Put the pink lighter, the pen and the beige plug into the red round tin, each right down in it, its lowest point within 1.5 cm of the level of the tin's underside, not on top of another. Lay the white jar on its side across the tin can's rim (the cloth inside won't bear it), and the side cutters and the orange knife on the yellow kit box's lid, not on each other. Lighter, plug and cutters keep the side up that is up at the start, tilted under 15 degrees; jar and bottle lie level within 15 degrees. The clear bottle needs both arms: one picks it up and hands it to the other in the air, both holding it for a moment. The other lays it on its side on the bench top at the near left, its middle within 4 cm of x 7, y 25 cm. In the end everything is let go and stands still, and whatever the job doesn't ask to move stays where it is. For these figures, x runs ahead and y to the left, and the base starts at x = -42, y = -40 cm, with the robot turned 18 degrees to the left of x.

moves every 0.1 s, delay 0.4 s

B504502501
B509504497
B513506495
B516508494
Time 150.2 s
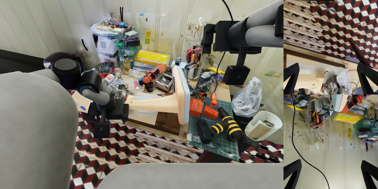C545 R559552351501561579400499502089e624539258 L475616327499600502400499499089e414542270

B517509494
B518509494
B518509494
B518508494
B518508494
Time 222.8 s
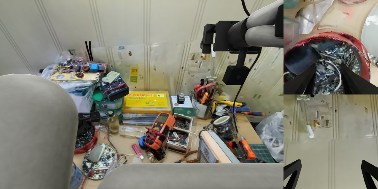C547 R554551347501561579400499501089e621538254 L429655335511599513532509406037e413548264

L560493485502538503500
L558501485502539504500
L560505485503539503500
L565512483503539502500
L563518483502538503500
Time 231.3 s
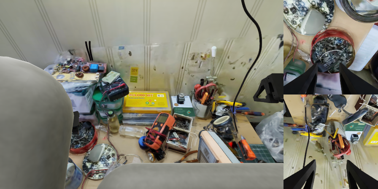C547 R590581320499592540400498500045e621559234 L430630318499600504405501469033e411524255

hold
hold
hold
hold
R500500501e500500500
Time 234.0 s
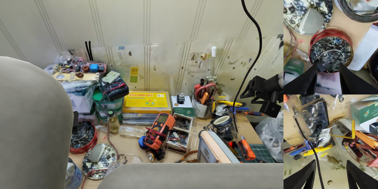C547 R605610346483594531410472535045e623558251 L429630317498600504405500468033e411524255

R509530501499501498500e498492512
R509528498499500497500e498491511
R509529494498498496500e497491511
R508527491498497496500e497490510
R509524490499496496500e497490509
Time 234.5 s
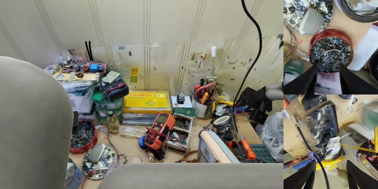C547 R608628347484595526412474540045e622555257 L429630317498600504405500468033e411524255

R510521488499495495500e497489508
R511521485499493495500e497489507
R510519483499492495500e497490506
R512516482498492495500e497490505
R511513482498492495500e497490505
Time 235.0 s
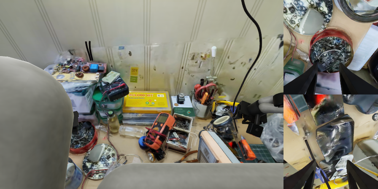C547 R611644340489597520408483535045e621550262 L429630317498600504405500468033e411524255

R512511482499492495500e497489504
R512509481499491496500e497490503
R513508481498491496500e497491502
R513506483498492496500e498492502
R511505485498493497500e498493501
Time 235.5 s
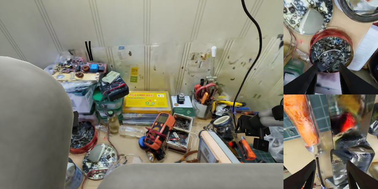C547 R614653330493599514403490522045e619546264 L429630317498600504405500468033e411524255

R511504485498493497500e498494501
R510503487499494497500e499494500
R508502489499496498500e499495500
R508501493500497499500e499496500
R507501496e500498500
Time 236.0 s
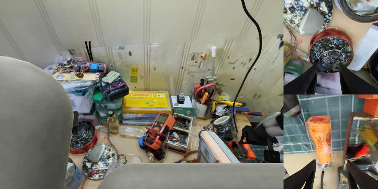C547 R619657320498600508400497507045e618542265 L429630317498600504405500468033e411524255

R504501498e500499500
R503501498
R503501498
R503501499
R503501498
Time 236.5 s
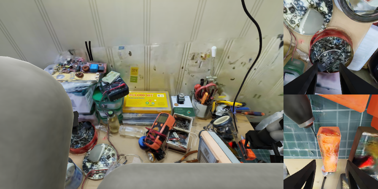C547 R621657317499600507400499502045e618540265 L429630317498600504405500468033e411524255

R503501498
R502500499
hold
hold
hold
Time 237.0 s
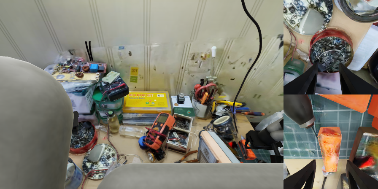C547 R621657316499600507400498502045e618540265 L429630317498600504405500468033e411524255

hold
R501507503499498499500
R502513506499497499500
R497519506
R494521504
R495520500
R497516501
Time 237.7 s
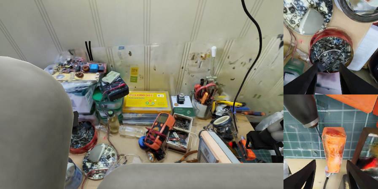C547 R623659317501600507400501500045e617542266 L429630317498600504405500468033e411524255

R497509503
R497504503
R498502502500500500460
R499501502500500500460
R499501502500500500468
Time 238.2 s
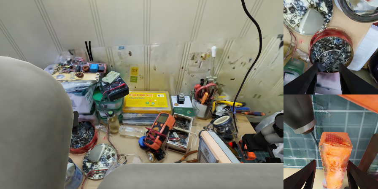C547 R622666318500600506400500499045e616548269 L429630317498600504405500468033e411524255

R499500502500500500469
R499500502500500500469
R498500501500500500469
R499501500
hold
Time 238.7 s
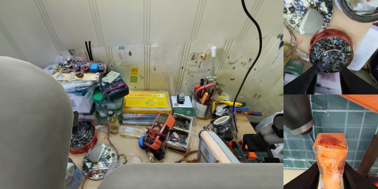C547 R622667318500600506400500499031e615548269 L429630317498600504405500468033e411524255

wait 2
R500491500
R500482500
R501462499
R505445501500502498490
R503432504500503498490
R498428506501504498490
R490428508501505499490
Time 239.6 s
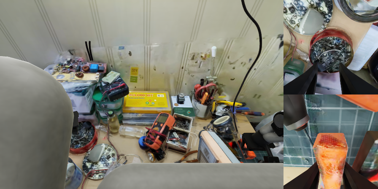C547 R620661318498600506400498498031e616544267 L429630317498600504405500468033e411524255

R486430509501505499490
R479433513501505499490
R472436515501505499490
R463442519502505500490
R458447522502505500490
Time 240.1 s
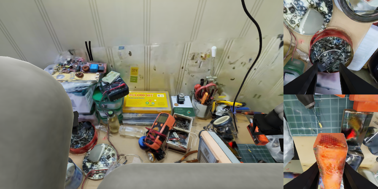C547 R616632321500600506400500504031e618526261 L429630317498600504405500468033e411524255

R450457525501505500490
R441466528501504500490
R437479530502504500490
R435490528501503500490
R433501527500503500490
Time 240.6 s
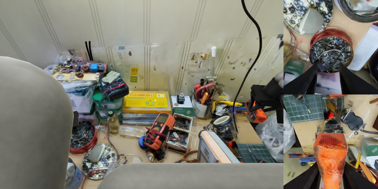C547 R598602331502600506401501516031e614515260 L429630317498600504405500468033e411524255

R433509526500503501490
R435517525500503501490
R438523525499504500490
R438529524499503500490
R437532522499502501490
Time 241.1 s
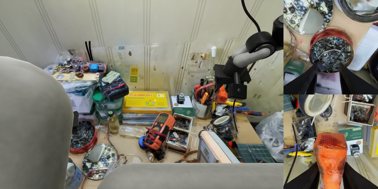C547 R569596345502600509402500522031e609517272 L429630317498600504405500468033e411524255

R439533523500502500490
R442535522500502500490
R442538520500502500490
R442539520
R445540518499501500490
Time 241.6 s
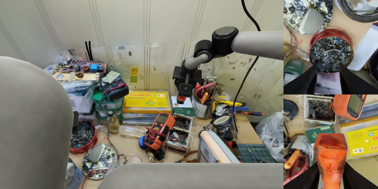C547 R539608357502600509404500528031e595529292 L429630317498600504405500468033e411524255

R447540516
R462536509
R474532502500500501490
R488523500
R499517501
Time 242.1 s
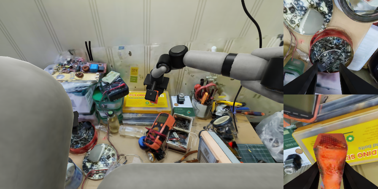C547 R513627369503600509405500532031e573546305 L429630317498600504405500468033e411524255

R502508502
R502503502
R502503501500500500521
R502503500500500500521
R502503500500500500520
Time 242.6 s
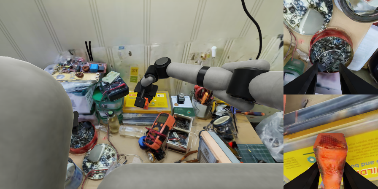C547 R504639370503600509405500532031e560554307 L429630317498600504405500468033e411524255

R502501500500500500505
hold
hold
hold
hold
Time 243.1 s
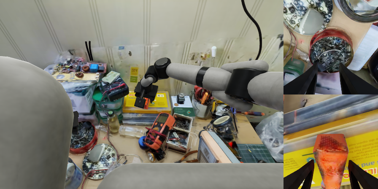C547 R504640370502600509405499532051e560555307 L429630317498600504405500468033e411524255

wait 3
R500491499
R499483498
R502475494499502499475
R504469493500503499475
R516477478501508498485
R528487464501514497500
R539500447500522497500
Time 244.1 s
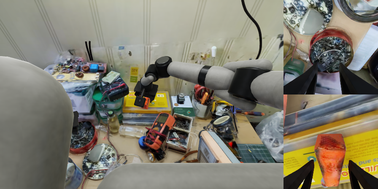C547 R503635369501600508405498532041e565553306 L429630317498600504405500468033e411524255

R544506440500529497500
R542512435500532496500
R539514436501533497500
R534519436501531497500
R533525437501530498500
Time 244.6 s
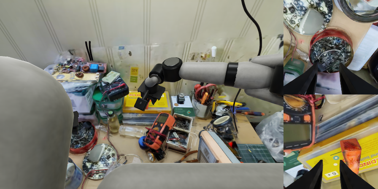C547 R513628350506599510418499557024e582548300 L429630317498600504405500468033e411524255

R529532441501527498500
R526538442501524499500
R521544452500518499500
R518547460499513499500
R512538478499508500500
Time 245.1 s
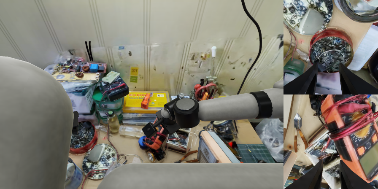C547 R529637322515599507456500590024e593551292 L429630317498600504405500468033e411524255

R511529489499506499500
R506514498500503499500
R501504503
hold
R501500502
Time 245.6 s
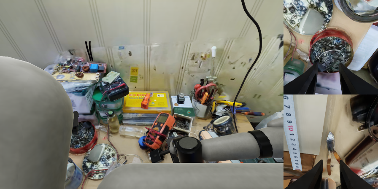C547 R538658301517599502480502598024e596567283 L429630317498600504405500468033e411524255

R501500502
R501500502
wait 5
R501502501497498503500
R502504502494495506500
R505508501493496505500
R506513496493497504500
R501517494495498503500
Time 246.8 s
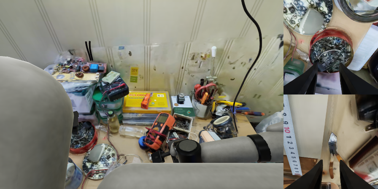C547 R538659303516599503479501598024e597569282 L429630317498600504405500468033e411524255

R504520496
R503518495
R499513496
R496507498
R496503498
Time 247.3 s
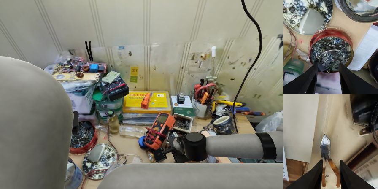C547 R540665305510599497474505596024e600569279 L429630317498600504405500468033e411524255

R497501498500499501475
R497501498500499501475
R498501497499500500487
R498501497499500500487
R498501497499500500487
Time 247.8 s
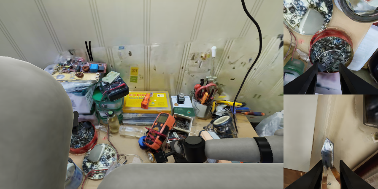C547 R541668305511599497474506596019e599571278 L429630317498600504405500468033e411524255

R499500498
hold
hold
hold
R499499499500494500490
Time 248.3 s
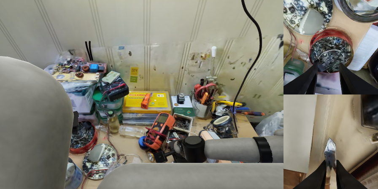C547 R540668305510599497474506596014e599571279 L429630317498600504405500468033e411524255

R499498500500487500490
R500494499499490500490
R503489501
R503476502
R502465500500498499490
R498450506501492500490
R494440511502487500490
R485437521503483501490
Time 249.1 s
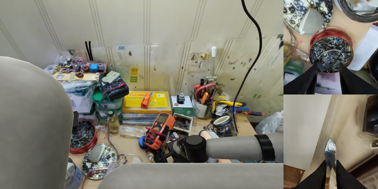C547 R539664304509600497463506593014e600566280 L429630317498600504405500468033e411524255

R479439527504480501490
R473449536503480501490
R468455545503481501490
R467470554503484501490
R471483556502486501490
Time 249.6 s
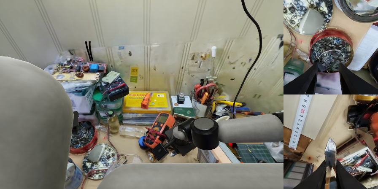C547 R534641308509600499446505584013e602552284 L429630317498600504405500468033e411524255

R478497562501490500490
R482505562500491500490
R489512563500494501490
R495516560499495501490
R502519555499497500490e468511515
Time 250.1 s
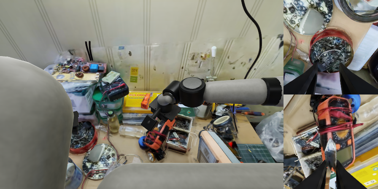C547 R519625337506600507423500563013e593546294 L429630317498600504405500468033e411524255

R504519551501498501490
R502519532
R500520517
R499519504
R498517500
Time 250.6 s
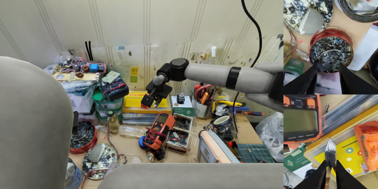C547 R519632364506600507419501558013e580552302 L429630317498600504405500468033e411524255

R499507502
R500503502
R500503500500499500514
R501503500500499500514
R501503500500500500513
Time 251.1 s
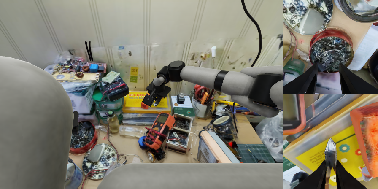C547 R519640371505600508418500557013e573556304 L429630317498600504405500468033e411524255

hold
hold
hold
hold
hold
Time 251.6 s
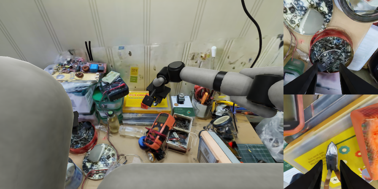C547 R519641371505600507418500557025e572556304 L429630317498600504405500468033e412523254

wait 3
R500493500e500493500 L500494500e500493500
R500486500e500486500 L500487500e500486500
R499481500e500482500 L500480504e499482501
R502479503e500481499 L501478507e497480503
R502478500e500479498 L502478503e496477503
R502477500e500478498 L503480499e495477503
R500483499e499484498 L502484502e495483504
R499483499e498484498 L502486497e496482503
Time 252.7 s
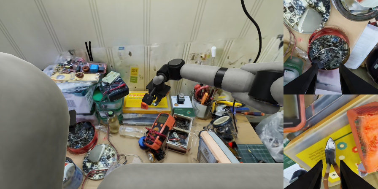C547 R519637371504600507418500557025e572552304 L428625318497600505405499468033e412519254

R498483499e498484498 L501486497e496482502
R499488499e499489498 L500488502e495486503
R499491499e499493498 L500490504e495489503
R499496499e498497498 L501499497e495494503
R499497500e498499498 L501501498e495496503
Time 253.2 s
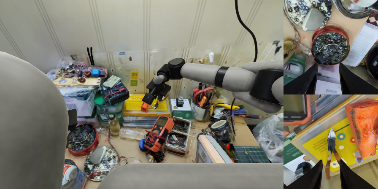C546 R521632374505600507418500557025e574547307 L430620319498600504405499468033e414515257

R500497500e498499498 Le495496503
R500498499 Le495496503
R499498499 Le495496502
Le495496502
Le495496502
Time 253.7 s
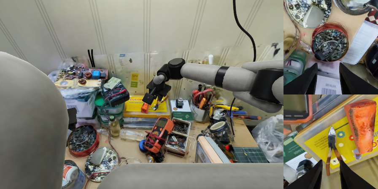C547 R523637372505600507418500558025e576552305 L431625320498600505405499469033e415520256

L500498501e495495502
L500497501e496495502
L500498500e495495502
Le495495502
Le495495502
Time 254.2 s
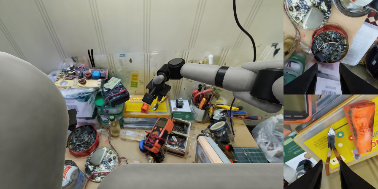C547 R523637372505600507418500558025e576553305 L431626319498600504405499469033e415520256

L499498501e495495502
Le495495502
Le495495502
Le495495502
Le495495502
Le495495502
Le495495502
Le495495502
Le495495502
Le495495502
Le495495502
Le495495502
Le495495502
Le495495502
Le495495502
Le495496502
R495500494500502501540
R490502488501504501540
R477503474503511504530
R469505463504517506510
R462506456506525509500
R461506457508531510500
R463513456508532511500
R462519457509532511500
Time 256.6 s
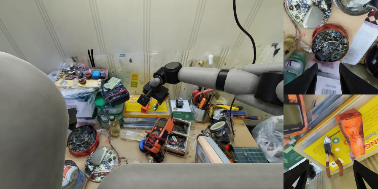C547 R515637365502599512429493570067e577556303 L431625320498600505405499469033e415520256

R464529458509532512500
R466538457508531512500
R475544464506526510500
R482547471504520507500
R492535487502513504500
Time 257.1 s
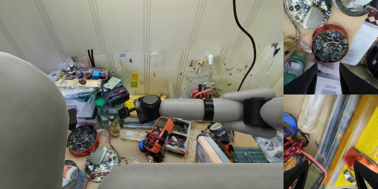C547 R500645346498595530483470594067e572573295 L431626320498600505405499469033e415520256

R495523495501507503500
R495508502501502502500
R496501503
R496499502
R497499502
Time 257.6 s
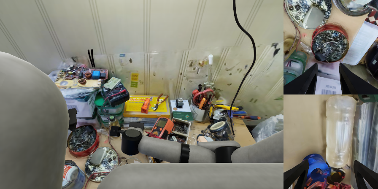C547 R493664334498593537515464592067e560596279 L431626320498600505405499469033e415520256

R498499502
R498498502
R498498501
R499498501
hold
